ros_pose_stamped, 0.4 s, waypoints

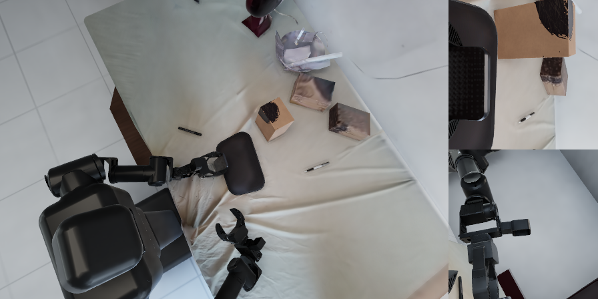R 320 -88 193, -13 96 27, 84 25 -48, 94. L 446 118 136, 92 -19 -33, -20 -98 0, 69. Camera 343 -63 1263, 12 20 -97, 87 -49 0
right_pose: {position: {x: 0.3202, y: -0.0884, z: 0.1931}, orientation: {x: -0.502, y: -0.338, z: -0.352, w: 0.713}}
right_gripper: {position: 0.0942}
left_pose: {position: {x: 0.4459, y: 0.1185, z: 0.1359}, orientation: {x: 0.812, y: -0.081, z: 0.575, w: 0.057}}
left_gripper: {position: 0.0689}

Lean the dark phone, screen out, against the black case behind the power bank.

right_pose: {position: {x: 0.3201, y: -0.0882, z: 0.1930}, orientation: {x: -0.503, y: -0.339, z: -0.352, w: 0.713}}
right_gripper: {position: 0.0944}
left_pose: {position: {x: 0.4466, y: 0.1190, z: 0.1096}, orientation: {x: 0.828, y: -0.083, z: 0.552, w: 0.052}}
left_gripper: {position: 0.0549}
